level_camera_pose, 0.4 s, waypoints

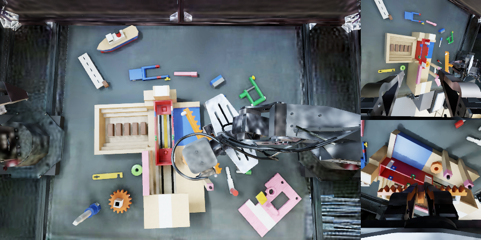R 70 486 21, -35 93 -5, 46 13 -88, 9. L -254 305 61, 49 86 11, 84 -50 18, 61. Camera 699, 0 99 12, 100 0 0
R518622255465593495546513412009 L437576265549586511584450518061

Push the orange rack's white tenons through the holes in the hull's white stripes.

R503617254456590496536513408000
